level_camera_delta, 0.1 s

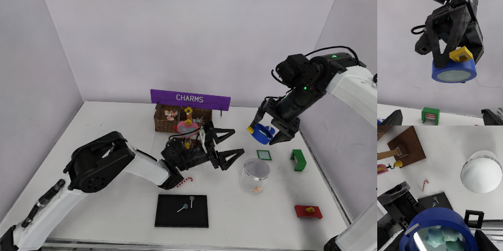R 222 426 450, -40 91 12, 79 41 -45, 68. L 152 474 460, 91 -39 15, 15 -3 -99, 84. Camera 691, 1 67 75, 100 -2 0

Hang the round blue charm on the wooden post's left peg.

R489509512493510508487 L501491494502502495501
